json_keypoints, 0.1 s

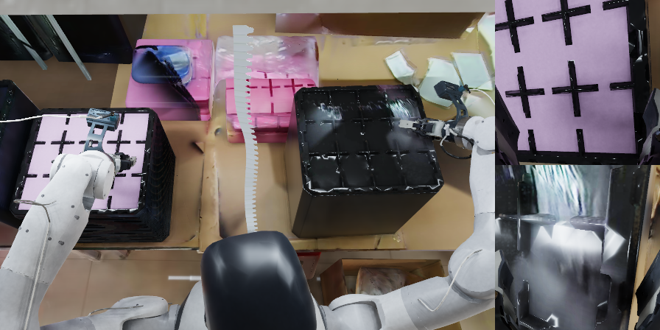R 518 -462 332, 55 41 -73, 9 -90 -44, 109. L 405 354 383, 58 14 -80, -8 -97 -22, 109. Camera -5 -4 1216, 42 1 -91, 0 -100 -1
{"right": {"points": [451.7, -511.3, 418.8, 512.2, -404.3, 359.8, 523.8, -520.1, 303.5]}, "left": {"points": [335.0, 338.0, 479.7, 399.6, 291.7, 369.0, 409.8, 416.8, 397.6]}}

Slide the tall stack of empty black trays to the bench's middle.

{"right": {"points": [451.7, -504.6, 421.5, 511.1, -397.5, 362.6, 523.9, -511.5, 306.6]}, "left": {"points": [323.2, 372.3, 497.6, 398.6, 313.5, 401.0, 407.6, 440.0, 415.4]}}
